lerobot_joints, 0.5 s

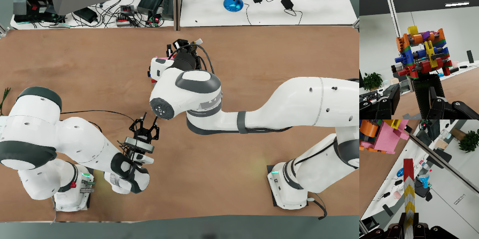R joints 42 2 34 -101 -69 91 -30, 377 -47 528, 89 -26 -39, 46 59 66, 15. L joints -59 15 -34 -161 112 78 -155, 247 135 214, 92 -35 15, -31 -92 -26, 44. Camera -177 3 1172, 39 0 -92, -1 -100 0
{"right_j1.pos": 42.3, "right_j2.pos": 2.0, "right_j3.pos": 34.0, "right_j4.pos": -101.3, "right_j5.pos": -69.0, "right_j6.pos": 91.1, "right_j7.pos": -30.5, "right_grip.pos": 18, "left_j1.pos": -59.1, "left_j2.pos": 14.6, "left_j3.pos": -33.7, "left_j4.pos": -160.6, "left_j5.pos": 111.6, "left_j6.pos": 77.9, "left_j7.pos": -155.2, "left_grip.pos": 53}

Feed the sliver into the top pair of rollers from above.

{"right_j1.pos": 43.1, "right_j2.pos": 6.1, "right_j3.pos": 34.1, "right_j4.pos": -106.5, "right_j5.pos": -92.6, "right_j6.pos": 102.8, "right_j7.pos": -57.5, "right_grip.pos": 0, "left_j1.pos": -59.1, "left_j2.pos": 14.6, "left_j3.pos": -33.7, "left_j4.pos": -160.6, "left_j5.pos": 111.6, "left_j6.pos": 77.9, "left_j7.pos": -155.2, "left_grip.pos": 53}
